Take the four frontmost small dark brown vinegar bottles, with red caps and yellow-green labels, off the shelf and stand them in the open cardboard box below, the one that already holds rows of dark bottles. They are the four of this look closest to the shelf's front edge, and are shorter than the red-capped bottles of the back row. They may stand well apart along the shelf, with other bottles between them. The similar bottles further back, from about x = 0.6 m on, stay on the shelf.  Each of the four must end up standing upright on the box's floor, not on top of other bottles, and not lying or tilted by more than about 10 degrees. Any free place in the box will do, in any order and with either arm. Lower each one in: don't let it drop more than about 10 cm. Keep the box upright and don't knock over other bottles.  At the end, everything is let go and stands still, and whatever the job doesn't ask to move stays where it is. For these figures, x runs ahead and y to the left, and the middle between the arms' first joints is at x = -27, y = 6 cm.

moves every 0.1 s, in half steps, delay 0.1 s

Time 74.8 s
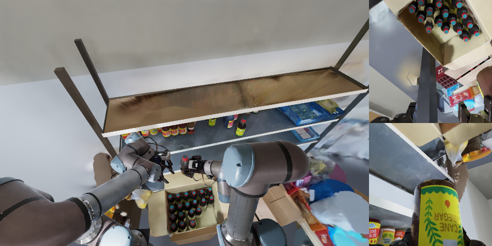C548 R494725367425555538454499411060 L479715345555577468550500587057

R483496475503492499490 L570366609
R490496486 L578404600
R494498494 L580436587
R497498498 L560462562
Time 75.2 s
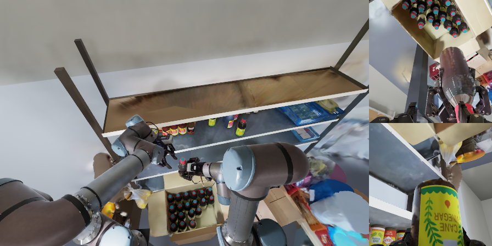C548 R491725363424555535458499409060 L485698357556577469548500588057

L540478538
L523488520
L512494510
L507496504
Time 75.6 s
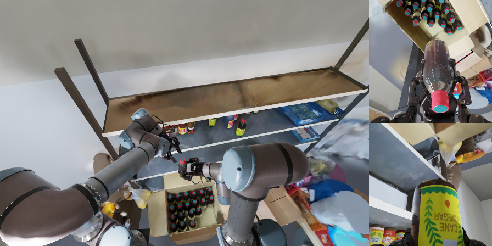C548 R491725363424555535458500409060 L491695363556577469547500588057

L503498502
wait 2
L509508497
L516518494
L526530488
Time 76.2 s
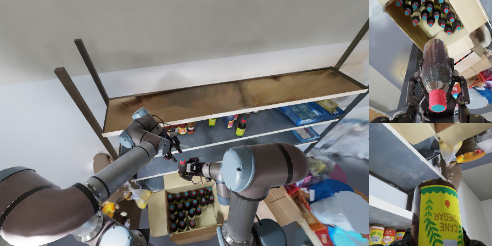C548 R491725363424554535459500409060 L492694363556577469547500588057

L531542484
L534546484
L534546484
L525534487500500500460
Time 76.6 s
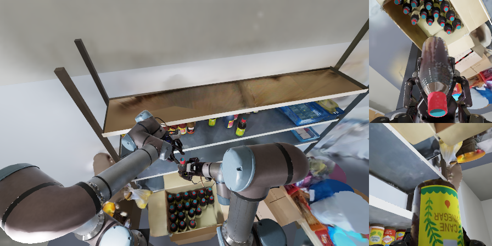C548 R491725363424554535459500409060 L495699362557577469547500588057

L515522491500500500460
L509512494500500500460
L502506497
L501504498500500500460
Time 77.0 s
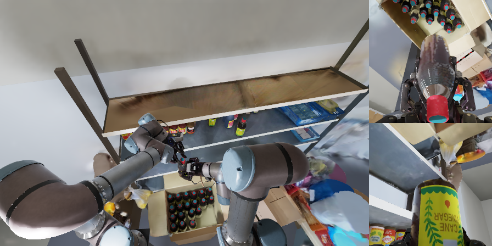C548 R491725363424554535459500409060 L498702361557577469547500588036

L499502497500500500471
L499502497500500500471
R501500498500500500528 L499502497500500500471
R501498498500500500528
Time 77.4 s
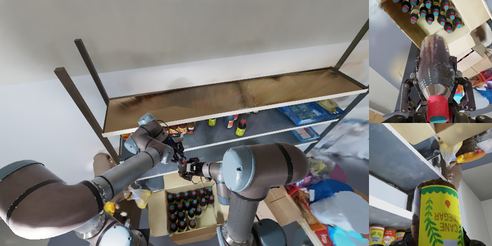C548 R491725363424555535459500409060 L498702361557577469547500588029

R501498498500500500528
R501498498500500500528
R516498494500500500527 L481502507
R530502486500500500513 L464500515
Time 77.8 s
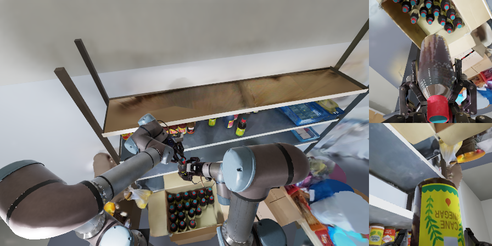C548 R491725363424554535459500409081 L498702360557577469547500588029

R549502484 L440514516
R563500483499502502500 L422526514500502500490
R584494518501516503500 L419570481500506500490
R599488554501528503500 L420612451500508500490
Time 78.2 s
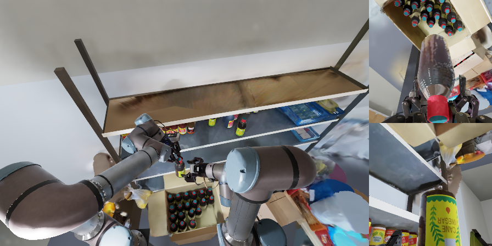C548 R496725361424554535458500409087 L492703362556577469548500588029

R617482592501542506500 L444652421500510500490
R630476619503550507500 L468678406500512500490
R640472637503556507500 L509688404500514500490
R647472649504560505500 L544692405500514500490
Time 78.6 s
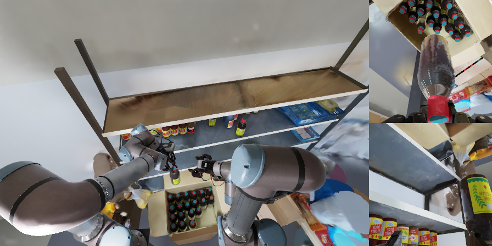C548 R509722371429552546446500416087 L484720354555577467551500586029

R651470654506562506500 L578690412500516500490
R654470656506562506500 L601686417500514500490
R656470657506562506500 L616684420500516500490
R656470657507562504500 L624682422500514500490
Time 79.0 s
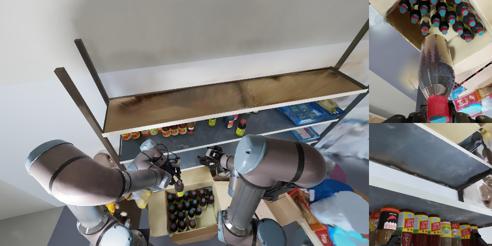C548 R527719389441550564426500432087 L492743344553577464556500583029

R656470657507564504500 L628680423500514500490
R656470657507564504500 L630680424500514500490
R648472650507562504500 L630682424500514500490
R643472644507558504500 L631682425500516500490
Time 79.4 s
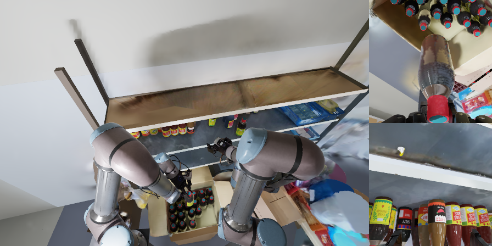C548 R545715408459547578411500454087 L508765335550577460561500579029

R619476622507548504500 L627678427501514498490
R600480600506540502500 L624672430500514500490
R568486568504528500500 L603648440500512500490
R542492541502518501500 L586622451500510500490
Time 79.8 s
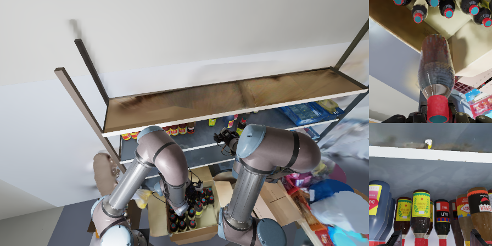C548 R560712423476544586404500473087 L523786327548577458566500575029

R521496523502510501500 L558584466500506500490
R510500511 L537552479
R504502505 L519528489
L510514495
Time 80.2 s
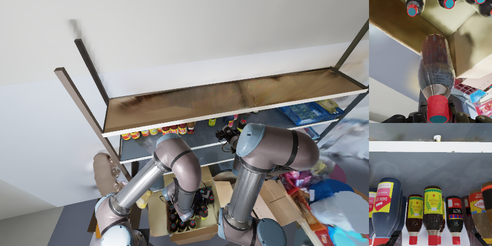C548 R564711427481544588402500479087 L531797322546577456568501573029

L506506499
L503504499
hold
hold
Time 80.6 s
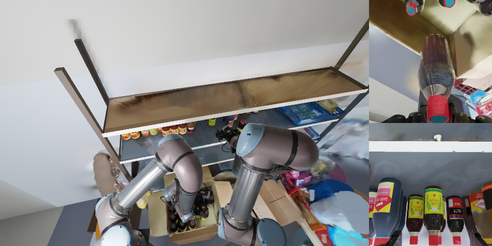C548 R564712427481543588402500479087 L532799321546577456568501573029

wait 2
R496516514 L502520501
R493530529498500499500 L502540501
R486560562 L501582503
R479584591496500500500 L500618504
R469584633494500498500 L498656503
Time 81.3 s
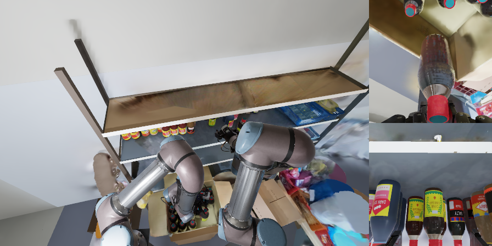C548 R563715430481544588402500479087 L532803322546577456568500573029

R462574666492500497500 L498682503
R457562682492500497500 L496700502
R455550688492500497500 L497710501
R461546668494500498500 L497714501
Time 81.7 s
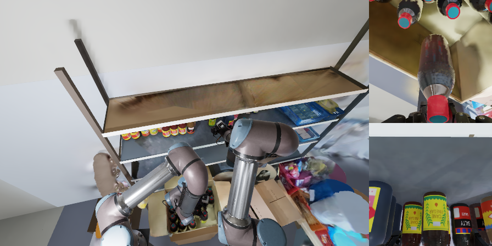C548 R559724448482546587402500479087 L532824322546577456568500573029

R466544645 L496716500
R473542620 L496700500
R477542602 L497682498
R481540585 L497644498
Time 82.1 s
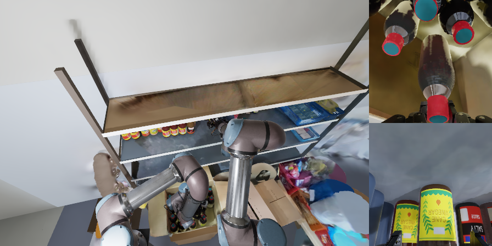C548 R555729467482548586402500479087 L532849322546577456568500573029

R483538575 L498610499
R487528553500500500460 L498572499500500500528
R491520537500500500460 L498544499500500500528
R496512521500500500460 L498524499500500500528
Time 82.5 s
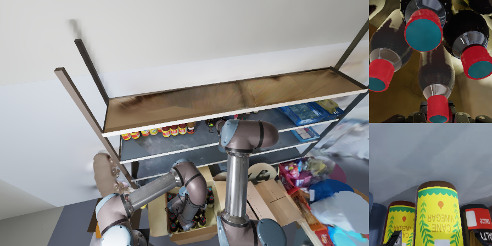C548 R553734477482548586402500479087 L532865322547577456568500573029

R498506511 L498512499500500500528
R498504506499500502460 L500506500500500500523
R501502503499500502460 L498504499500500500507
R500502500499500502460 L500502500
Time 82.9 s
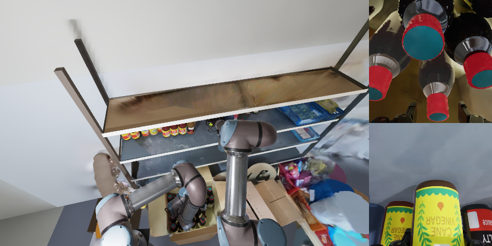C548 R553734478482548586402500479060 L532866322547577456568500573057

R500502500498500499460
R500502500498500499460
hold
R502492494 L496478502
R502480489 L495454504
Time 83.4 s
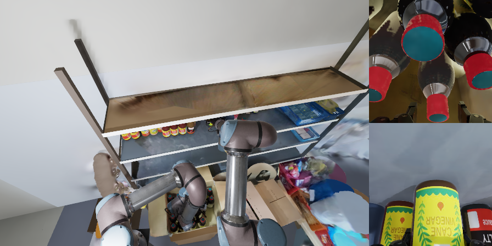C548 R553734478482548586402500479060 L532866322547577456568500573057

R508476465 L490406508
R513472442 L491362513
R521470411 L488324519
R526470386 L488298523
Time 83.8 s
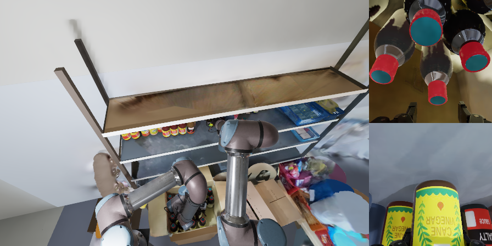C548 R553733475482549585402500479060 L531857323547577456568500573057

R532472366 L486282529500496500500
R532472354 L487274535500494500500
R535472346 L488270540500490500500
R534472344 L490268546500488500500
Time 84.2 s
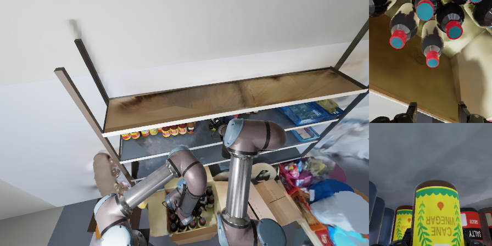C548 R556730460482549585402500479060 L530832326547577457568500574057

R531474341502496501490 L492268550500488500500
R528474342502494501490 L493268552500486500500
R513476339502482501490 L493270552500486500500
R498480340502472501490 L494270553500486500500
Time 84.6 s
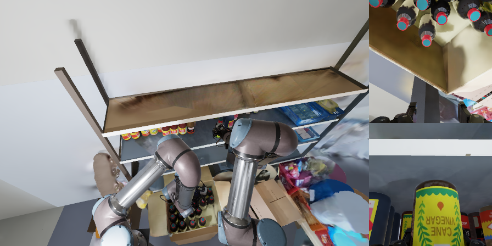C548 R561728439480549585403500478060 L530801333549577459563500577057

R482484339503462499490 L494270553500486500500
R470486340503454499490 L494270553500486500500
R461488339503448499490 L493270552500484500500
R456488339502444501490 L493270552500484500500
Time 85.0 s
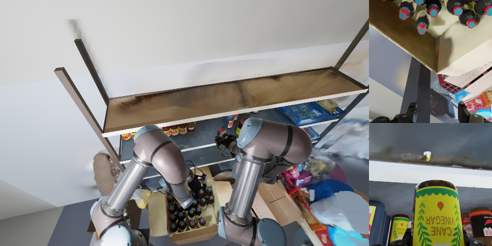C548 R559726422469549582406500465060 L530777339552577462559500580057

R453490339502444501490 L491270554500484500500
R453490339502442501490 L491270554500486500500
R454490342502444501490 L493270555500486500500
R454490342502444501490 L493268555500486500500
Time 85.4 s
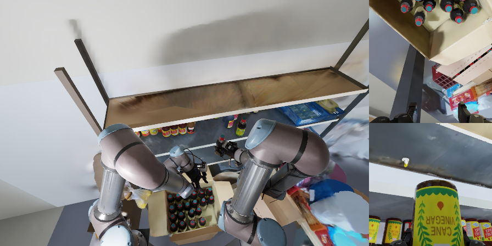C548 R554726402451550572418500443060 L529750345554577465554500584057

R458492354503448502490 L498270558500486500500
R459492367503452502490 L503270562500486500500
R466494390503462502490 L524282577500486500500
R471494408503468502490 L543294592500488500500
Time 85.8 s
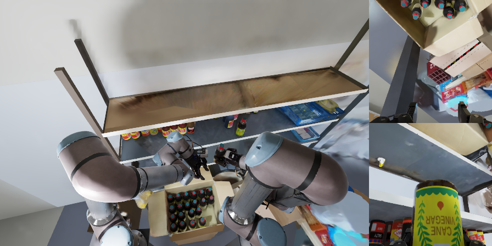C548 R549725385436550559432500427060 L530723352556577468549501587057

R479494437502478501490 L570326609500490500500
R485496460501486503490 L590356622500492500500
R492496478501494503490 L590396612
R498498489 L584432599
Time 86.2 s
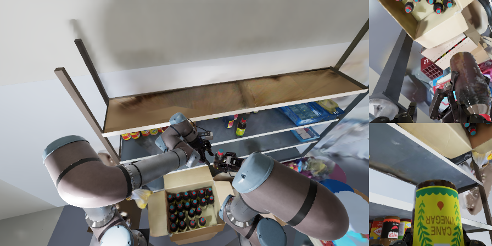C548 R546725377430549552440500420060 L537701364557577470546500589057

R499498494 L558460568
L537478543
L520488525
L509494513
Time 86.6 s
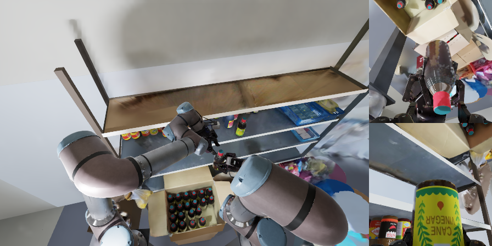C548 R546725376430549552441499420060 L546695374557577471545501589057

L503498507
hold
hold
hold
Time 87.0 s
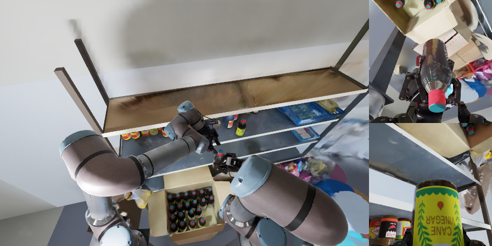C548 R546725375429548552440499420060 L546694375557577471545501589057

L507510497
L513518494
L525530490
L534542484
L536546481
L536546481
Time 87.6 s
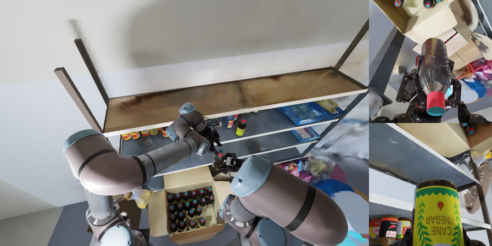C548 R546725375429548552440500420060 L549697374557577471544500590057

L527534484500500500460
L516524489500500500460
L509514494500500500460
L503508495
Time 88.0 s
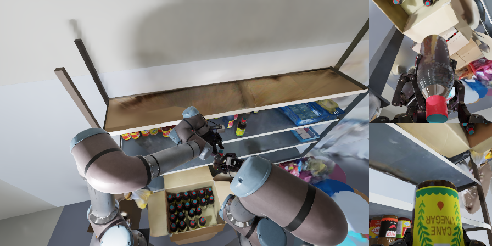C548 R546725375429548552440500420060 L553701372558577471544500590043

L502504497500500500460
L501504498500500500471
L501502498500500500471
L499502497500500500471
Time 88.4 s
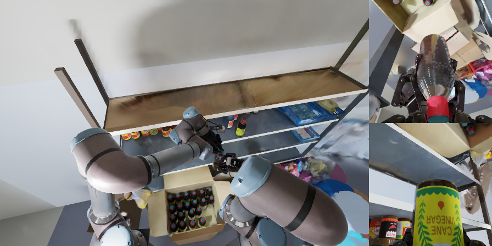C548 R546725375430548552440499420060 L553702372558577471544500590029

hold
hold
R500498500501498498527
R500498500501498498527
R502498501501498498527
